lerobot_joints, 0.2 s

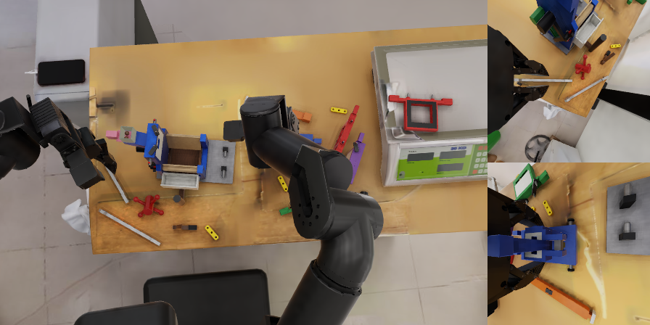R joints 52 -154 -26 -98 -58 44 43, 473 -330 6, -3 -30 -95, 99 -11 0, 80. L joints -91 45 -93 -89 11 -17 -88, 430 152 60, -22 -13 -97, -49 87 0, 25. Camera 206 -187 1113, 21 -1 -98, -6 -100 0
{"right_j1.pos": 51.5, "right_j2.pos": -154.0, "right_j3.pos": -26.5, "right_j4.pos": -97.7, "right_j5.pos": -57.7, "right_j6.pos": 43.7, "right_j7.pos": 43.2, "right_grip.pos": 77, "left_j1.pos": -91.4, "left_j2.pos": 45.0, "left_j3.pos": -93.2, "left_j4.pos": -89.3, "left_j5.pos": 11.0, "left_j6.pos": -17.3, "left_j7.pos": -88.2, "left_grip.pos": 24}

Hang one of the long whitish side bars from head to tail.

{"right_j1.pos": 51.6, "right_j2.pos": -154.3, "right_j3.pos": -26.5, "right_j4.pos": -97.7, "right_j5.pos": -57.5, "right_j6.pos": 43.4, "right_j7.pos": 43.2, "right_grip.pos": 37, "left_j1.pos": -91.4, "left_j2.pos": 45.0, "left_j3.pos": -93.2, "left_j4.pos": -89.3, "left_j5.pos": 11.0, "left_j6.pos": -17.3, "left_j7.pos": -88.2, "left_grip.pos": 23}
